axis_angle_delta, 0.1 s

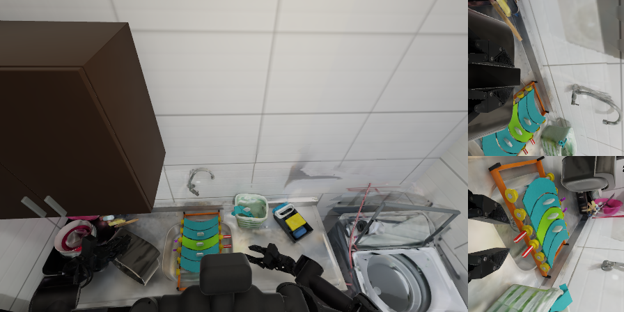R 324 -132 147, 43 75 -50, 87 -50 0, 39. L 313 476 325, 74 -38 -55, -45 -89 2, 32. Camera -107 -14 1352, 70 -3 -72, -1 -100 3

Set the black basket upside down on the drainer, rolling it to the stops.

right position: 0.0 0.0 0.0; rotation: 0.47 -0.35 0.81 0.1; gripper: 4.0
left position: 0.9 -3.7 4.9; rotation: -0.23 -0.54 -0.81 7.1; gripper: 0.0
